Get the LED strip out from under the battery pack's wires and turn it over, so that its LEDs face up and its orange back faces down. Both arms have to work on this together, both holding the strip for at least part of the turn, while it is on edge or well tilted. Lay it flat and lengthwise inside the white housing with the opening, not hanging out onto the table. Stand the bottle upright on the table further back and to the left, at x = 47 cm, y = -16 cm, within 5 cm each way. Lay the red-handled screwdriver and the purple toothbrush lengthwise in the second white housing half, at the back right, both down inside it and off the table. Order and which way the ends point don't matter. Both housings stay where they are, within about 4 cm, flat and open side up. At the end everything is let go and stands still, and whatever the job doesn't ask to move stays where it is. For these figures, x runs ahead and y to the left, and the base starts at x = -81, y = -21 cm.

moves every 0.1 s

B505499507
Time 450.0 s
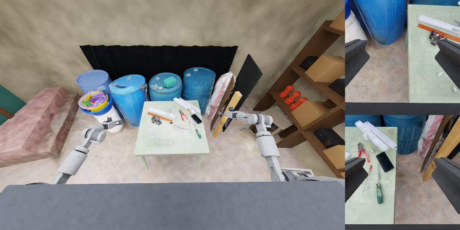C551 R612691408501567574600498500075e616643269 L378703396501567574600498501076e375645255 E500550

L498497502 B510497511
R498500500 L498497502 B514495514
B517494517
L499498501 B518494518
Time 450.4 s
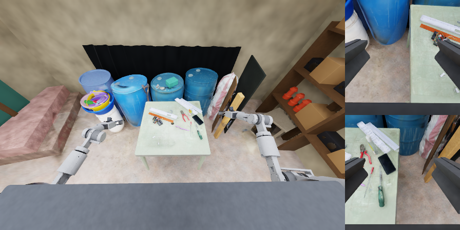C551 R612691411499567574600499503075e619644271 L378703394499567574600498503076e378646253 E500550

B519493518
B519493518
B519493519
B519493519
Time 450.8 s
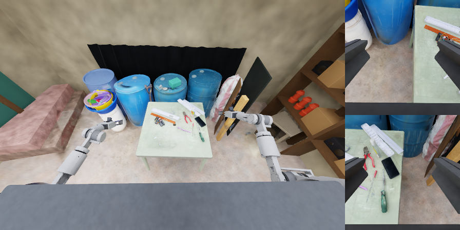C551 R613687412499567574600498503075e620640272 L379699395499567574600498503076e379642254 E500550

B519493519
B519494519
B519494519
B519494519
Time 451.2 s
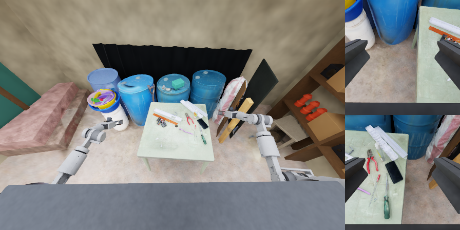C551 R613686413499567574600498503075e620639273 L379698395499567574600498504076e380641254 E500550

B518493519
B518493519
B518493519
B519493519
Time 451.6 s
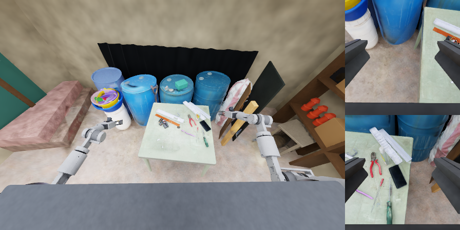C550 R611687412500567574600498502075e617640272 L378699398500567574600498502076e376641257 E500550

B519493519
B519493519
B519493519
B519493519
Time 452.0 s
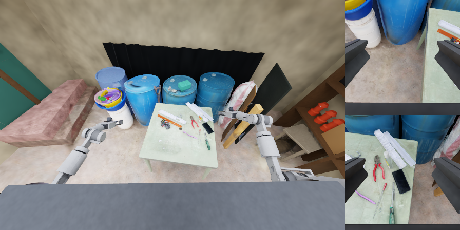C552 R609687409500567574600498502075e615639270 L375699394500567574600498502076e374641253 E500550

B519493519
B518493519
B518493519
B518493518
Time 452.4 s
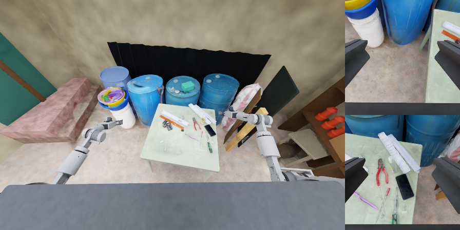C551 R608689410498567574600498504075e616641271 L374701391498567574600498504076e376643250 E500550

B518493519
B519493519
B519493519
B519493519
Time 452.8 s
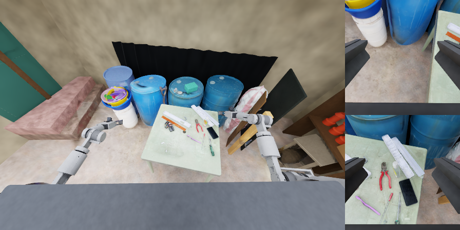C550 R610685415499567574600498503075e618638276 L377697398499567574600498503076e377640258 E500550

B519493519
B519493519
B519493519
B518493519
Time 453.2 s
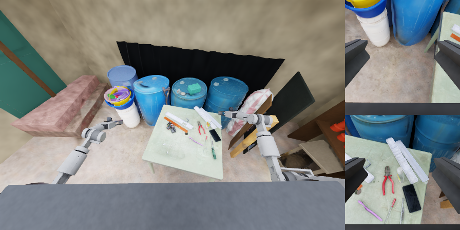C550 R611685415499567574600498503075e619638275 L378697398499567574600498503076e378639257 E500550

B518493519
B518493519
B518494519
B519494519
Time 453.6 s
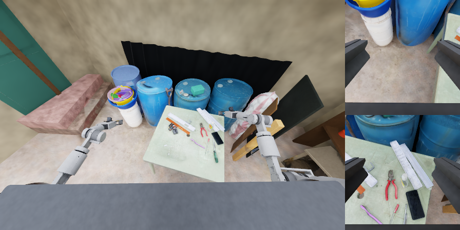C551 R610685413499567574600498503075e618638274 L376697395499567574600498504076e377640254 E500550

B519493519
B519493518
B519493519
B518493518
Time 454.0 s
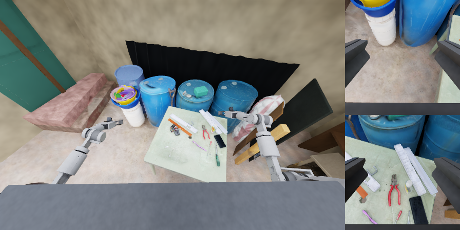C551 R606686410499567574600498503075e614639271 L373698393499567574600498503076e373641252 E500550

B518493519
B518493519
B518493519
B519493519
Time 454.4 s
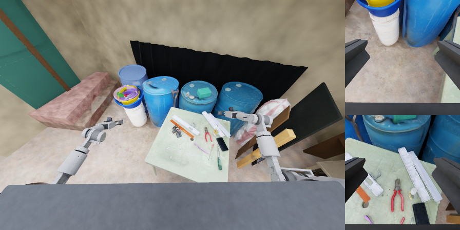C550 R612687413499567574600498502075e619639274 L378699397500567574600498503076e378641256 E500550

B519493519
B519493519
B519494519
B518494519
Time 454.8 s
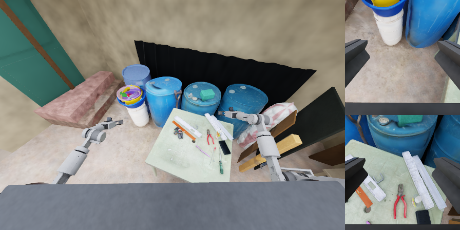C550 R612684412499567574600498502075e619637272 L379696396500567574600498503076e378638255 E500550

B518494519
B519494519
B519495519
B519495519
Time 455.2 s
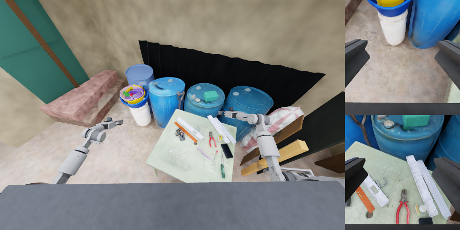C550 R610683418498567574600498504075e619636279 L377695398498567574600498504076e378638257 E500550

B519495519
B519495519
B519494519
B519494518
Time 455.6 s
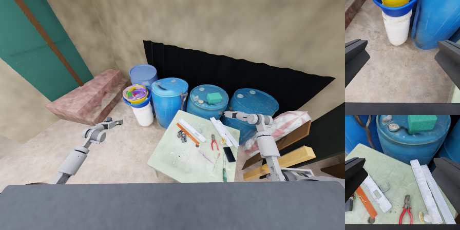C551 R606688410499567574600498502075e613641270 L373700394500567574600498503076e372642253 E500550

B519494519
B519495519
B519495519
B519495519
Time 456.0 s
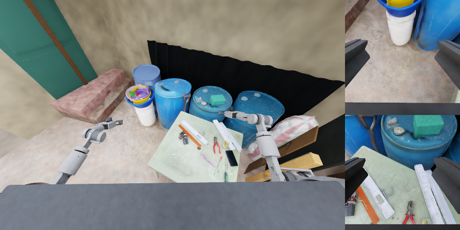C550 R611686411500567574600498501075e616638271 L377698398501567574600498501076e375640257 E500550

B519495519
B519494519
B519494519
B519494519
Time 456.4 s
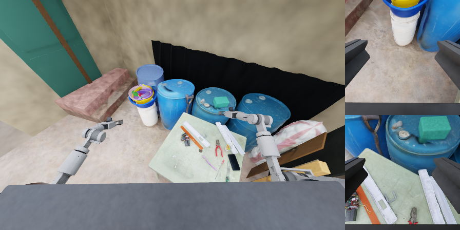C550 R608687414499567574600498502075e615639275 L375698398500567574600498503076e374641257 E500550

B520494519
B520495519
B519495519
B519495519
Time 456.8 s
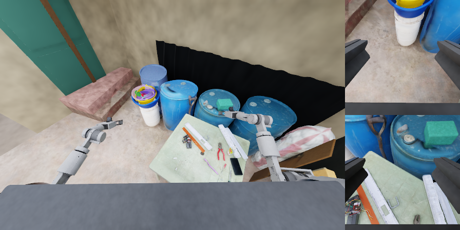C550 R612686413500567574600498502075e618638273 L378698398500567574600498502076e377640257 E500550

B519495519
B519494519
B519494519
B519494519
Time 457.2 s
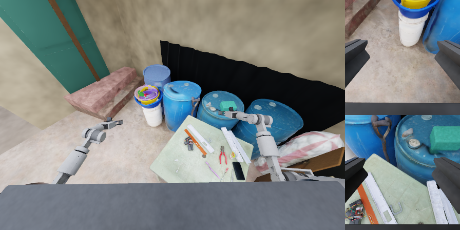C550 R609685415500567574600498502075e615637275 L376697400500567574600498502076e374639260 E500550

B519494518
B519495518
B519495519
B519495519
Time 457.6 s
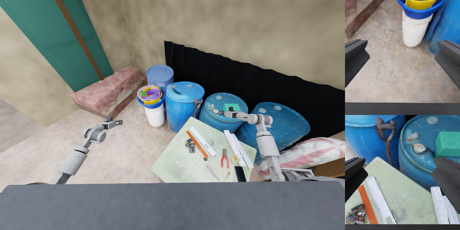C551 R611686411499567574600498503075e619639271 L378698394499567574600498503076e378640253 E500550

B519494519
B519494519
B520494519
B515496514
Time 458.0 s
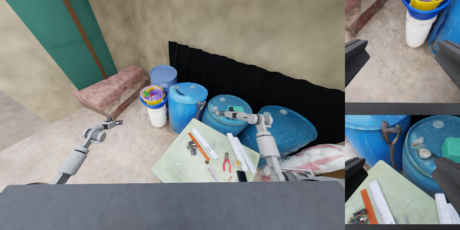C550 R608688416500567574600498501075e614640276 L374700403500567574600498502076e372642262 E500550

B510497509
B506499505
hold
hold
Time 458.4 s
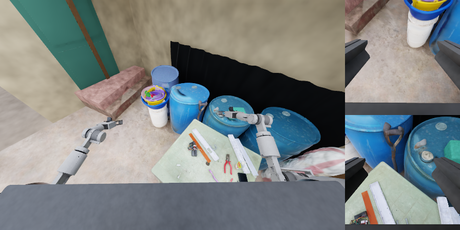C551 R612687411500567574600498501075e618640271 L378699397500567574600498502076e376642256 E500550

hold
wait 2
R500507500e500507500 L500508500e500507500
R500514500e500514500 L500515500e500514500
R500518500e500518500 L500517500e500518500
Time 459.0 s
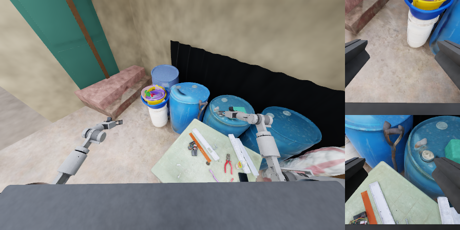C550 R614684413500567574600498502075e620637273 L380696398500567574600497502076e379639257 E500550

R500518500e500518500 L500517500e500518500
R500517500e500517500 L500518500e500517500
R500517500e500517500 L500518500e500517500
R500518500e500518500 L499517500e500518500
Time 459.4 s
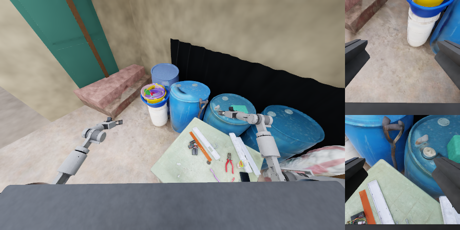C550 R611686414500567574600498502075e617639274 L377698400500567574600498502076e376641259 E500550

R500518500e500518500 L499517500e500518500
R500517500e500517500 L500518500e500517500
R500517500e500517500 L500518500e500517500
R499518500e500518501 L500518500e500518500
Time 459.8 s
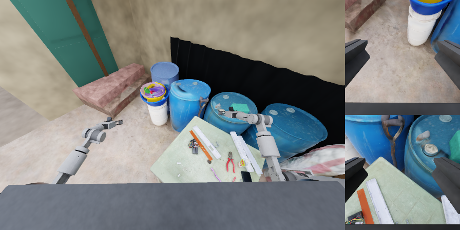C550 R612686413499567574600498502075e619639273 L379698397500567574600498502076e378641256 E500550

R499518500e500518500 L500517500e500518500
R500518500e500517500 L500517500e500517500
R500517501e500517500 L500518500e500517500
R500517501e500518501 L500518500e500518500
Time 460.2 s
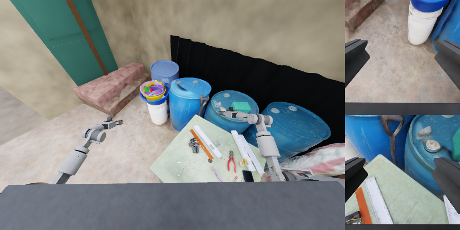C551 R606684414499567574600498502075e612637274 L372696398500567574600498502076e371639257 E500550

R500518500e500518500 L500517500e500518500
R500518500e500518500 L500517500e500518500
R500517500e500517500 L500518500e500517500
R500517500e500517500 L500518500e500517500
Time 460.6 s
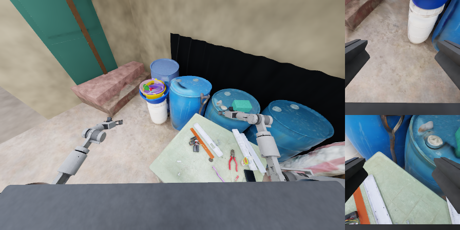C551 R614688413499567574600498503075e621640273 L380700396499567574600498503076e380642255 E500550

R500518500e500518500 L500517500e500517500
R500518500e500518500 L499517500e500518500
R500518500e500518500 L499518500e500518500
R500517500e500517500 L500518500e500517500
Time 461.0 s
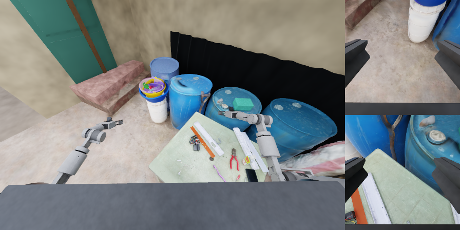C549 R614683417498567574600498504075e622635278 L380695398499567574600498504076e381637257 E500550

R500517500e500517500 L500518500e500517500
R500518500e500518500 L500517500e500518500
R500518500e500518500 L500517500e500518500
R500517500e500517500 L500518500e500517500
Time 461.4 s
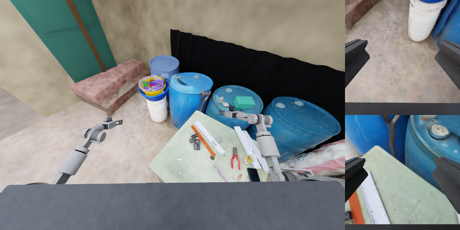C549 R609681419499567574600498502075e615634279 L375693404500567574600498502076e374635263 E500550

R500517500e500517500 L500518500e500517500
R500518500e500518500 L500517500e500518500
R500518500e500518500 L500517500e500518500
R500518500e500517500 L500518500e500518500
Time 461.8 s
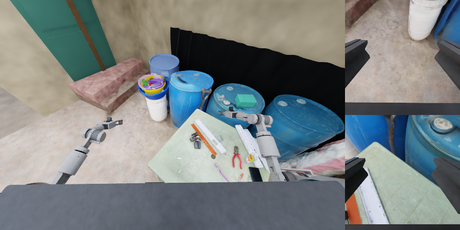C550 R612687413500567574600498502075e618639273 L378699398500567574600498502076e377641257 E500550

R500517500e500517500 L500518500e500517500
R500517500e500518500 L500518500e500518500
R500518500e500518500 L500517500e500518500
R500518501e500517500 L500517500e500517500
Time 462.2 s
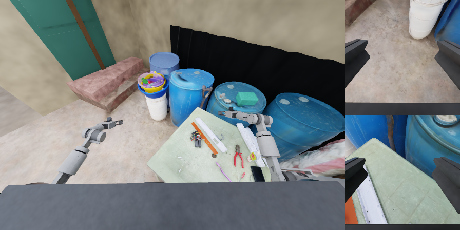C551 R613685410500567574600498501075e618638271 L379697397501567574600498501076e377640256 E500550

R500517501e500517500 L500518500e500517500
R499517500e500518500 L499518500e500518500
R500518500e500518500 L499517500e500518500
R500512500e500511500 L500511500e500511500
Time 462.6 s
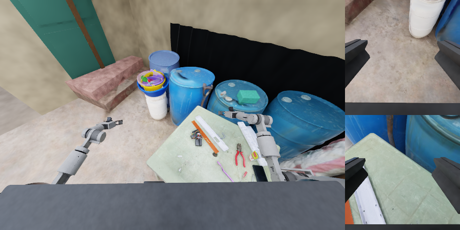C550 R613687411499567574600498502075e620639271 L379698395500567574600498503076e379641254 E500550

R500505500e500505500 L500506500e500505500
R500502500e500503500 L500503500e499503500
R500502500e500504500 L500502500e499504500
R500503500e500505500 L500503500e500505500
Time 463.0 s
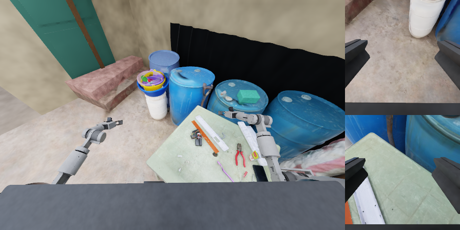C550 R613687411499567574600498502075e620639271 L379699395500567574600498503076e379641254 E500550

R500503500e500506501 L500503500e500506500
R500504500e500505500 L500504500e500505500
R499503500e500504500 L500503500e500504500
R499503500e500505500 L500502500e499505500
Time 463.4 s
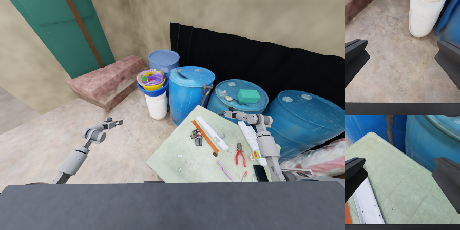C550 R614689410500567574600498501075e618641271 L380701398501567574600498501076e377643257 E500550

R500503500e500506501 L500503500e499506500
R500503500e500504500 L499504500e500504500
R500502500e500503500 L499502500e500503500
R500503500e500504500 L500502500e500504500
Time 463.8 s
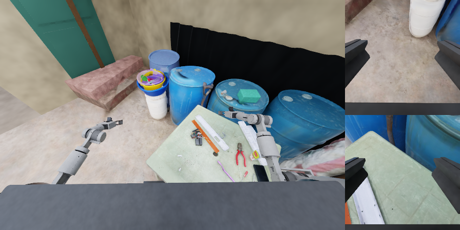C550 R614688410500567574600498501075e618641271 L380700398501567574600498501076e377643257 E500550

R500503500e500505500 L500503500e500505500
R500503500e500506501 L500503500e499506500
R500504500e500504500 L500504500e499504500
R500502500e500503500 L500503500e500503500
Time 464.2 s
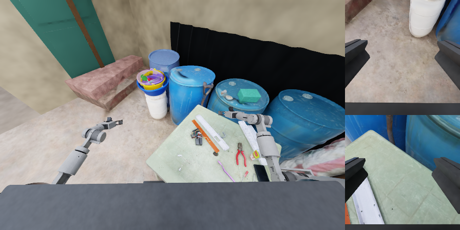C551 R611686413499567574600498503075e619639274 L378698396499567574600498503076e378641255 E500550

R500503500e500504500 L500503500e500505500
R500502500e500504501 Le499504500
Re500502500 Le500502500
Re500500500 Le500501499
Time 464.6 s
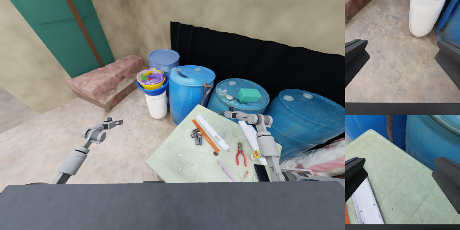C551 R611686413499567574600498503075e619639274 L378698396499567574600498503076e378640255 E500550

Re500500500 Le500500500
Re500500500 Le500500500
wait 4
R497504494497499499477
R494507487494497499477
R490513475489494498485
R487518465485492497500
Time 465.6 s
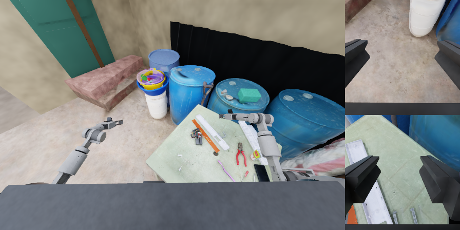C551 R609691404497577564599496510050e620638274 L378698396499567574600498503076e378640255 E500550

R483522455481491496500
R481524448478489495500
R480525446477488494500
R480525447478489495500
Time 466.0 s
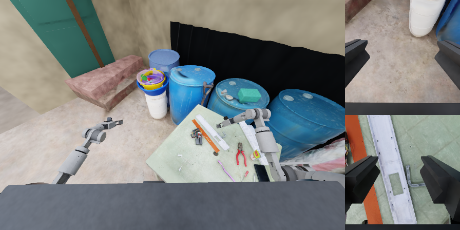C551 R600701381495594535596495528051e620637279 L378698396499567574600498503076e378640255 E500550

R481526448478489495500
R481526449478489495500
R483527456482491496500
R486528464487493497500
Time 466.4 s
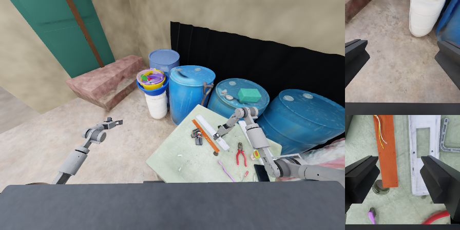C551 R593713361499600506590499543051e616637284 L378698396499567574600498503076e378640255 E500550

R490527475492496498500
R494525484496498499500
R497518491
R498512495
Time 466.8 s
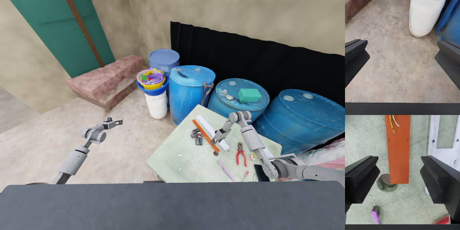C551 R590721355500600500589500545051e614637284 L378698396499567574600498503076e378640255 E500550

R499506498
R500502499
hold
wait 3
R500504500
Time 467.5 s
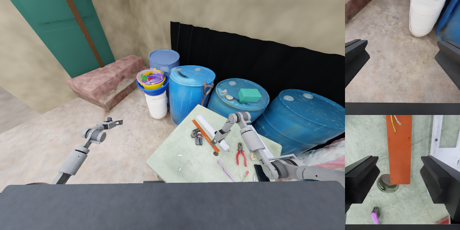C551 R590723354500600500589500545051e614637283 L378698396499567574600498503076e378640255 E500550

R500507500
R501512499
R501516498
R500518497
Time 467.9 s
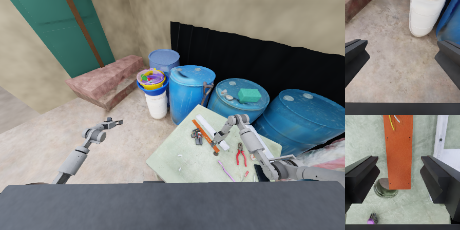C551 R591728354500600500589500545051e613637282 L378698396499567574600498503076e378640255 E500550

R500519498
R500515499500499500500
R500511499
R500507500
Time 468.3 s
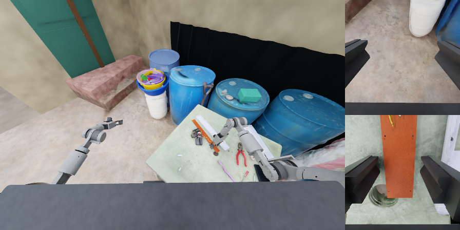C551 R591734353500600500589500546051e613638282 L378698396499567574600498503076e378640255 E500550

R500504500
R500502500500500500495
R500500500500500500495
R500500500500500500495
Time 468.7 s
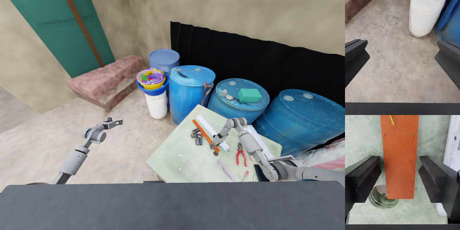C551 R591735353500600500589500546047e613638282 L378698396499567574600498503076e378640255 E500550

R500500500500500500494
R500500500500500500495
R500501501500500500494
R500501501500500500494
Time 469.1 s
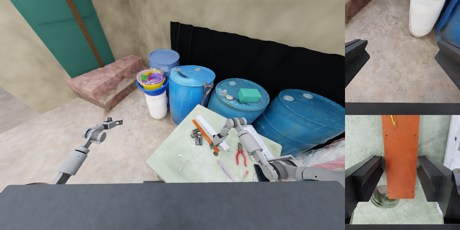C551 R590734353500600500589500546041e613638282 L378698396499567574600498503076e378640255 E500550

R500500500500500500495
R501500500500499500494
R501500500500499500495
R500501499500500500494
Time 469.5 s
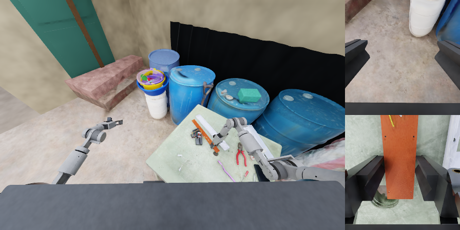C551 R590734353499600500589500546038e613638282 L378698396499567574600498503076e378640255 E500550

R500501500500500500507
hold
hold
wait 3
R500500500500500500504
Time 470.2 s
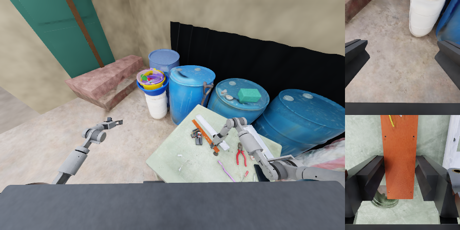C551 R590734353499600500589500546038e613638282 L378698396499567574600498503076e378640255 E500550

R500499500
R501498500 L501500498500500499500
R501497500 L502499498499500498500
R502494500 L508499495497501495494
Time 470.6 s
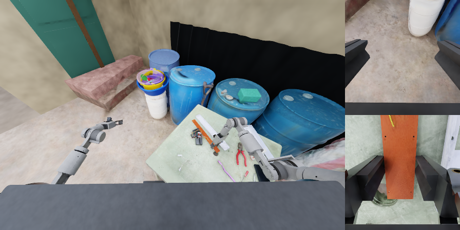C551 R591733353500600500589500547038e613638282 L379698395501568573600495503075e377640255 E500550

R503492502 L513498491496502492494
R507490504501500498500 L519497487495502488489e480496500
R510488505502500496500 L524497484493502485492
R514487507504500493500 L526496482492503484495
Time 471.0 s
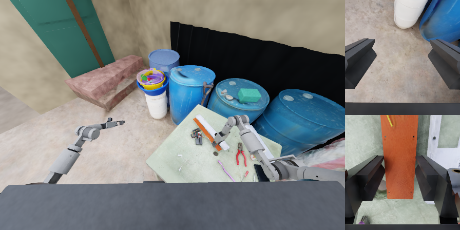C551 R594728355504600502588495546038e614638282 L388696390517572567597476501062e370639256 E500550

R517486508505500490500 L527495482492503483500
R516479508506500488500 L527495482492503482500
R514472508507500486500 L527495482492503483500
R506468507509497486500 L527495482491503483500
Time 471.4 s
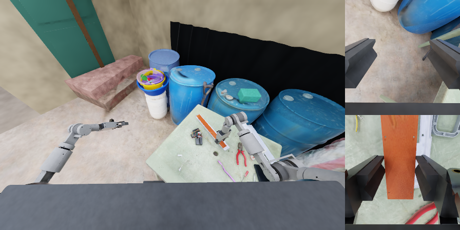C551 R601718359523597513585474545038e613638280 L401694382540572557587451501062e364637257 E500550

R498466505510494487500 L527494482492503483500
R486470505511490490500 L527493483492502483500
R478475504511487491500 L528495482492502482500
R471479504512483492500 L528494482492503482500
